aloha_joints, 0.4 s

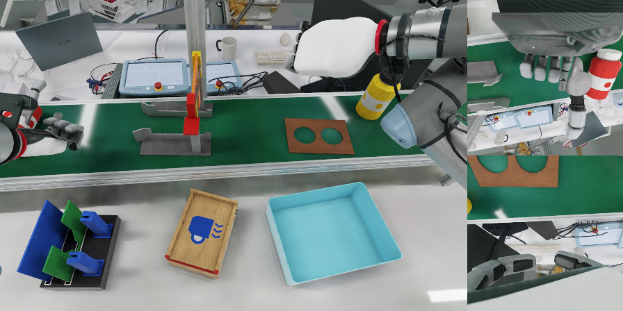R joints 72 -58 93 -21 -235 25, 717 -218 401, 48 -11 -87, 8 99 -8, 20, tips -26 101 205, -24 139 209, -33 93 138, -54 91 136, -77 93 132. L joints -51 -104 -130 -89 265 89, 653 401 342, 99 8 6, 5 16 -99, 94, tips 5 71 206, 4 186 204, 21 107 130, 41 110 127, 63 116 119. Camera 182 11 825, 56 -6 -83, -4 -100 5
[-0.882, -1.817, -2.264, -1.549, 4.627, 1.557, 0.88, 0.005, 0.071, 0.206, 0.004, 0.186, 0.204, 0.021, 0.107, 0.130, 0.041, 0.110, 0.127, 0.063, 0.116, 0.119, 1.257, -1.004, 1.620, -0.366, -4.101, 0.430, 0.19, -0.026, 0.101, 0.205, -0.024, 0.139, 0.209, -0.033, 0.093, 0.138, -0.054, 0.091, 0.136, -0.077, 0.093, 0.132]

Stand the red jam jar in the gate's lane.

[-0.963, -1.811, -2.103, -1.882, 4.491, 1.230, 0.96, 0.005, 0.071, 0.206, 0.004, 0.185, 0.204, 0.021, 0.107, 0.130, 0.041, 0.110, 0.127, 0.063, 0.116, 0.119, 1.257, -1.004, 1.620, -0.366, -4.101, 0.430, 0.25, -0.026, 0.102, 0.204, -0.024, 0.139, 0.208, -0.033, 0.093, 0.138, -0.054, 0.091, 0.136, -0.077, 0.093, 0.132]
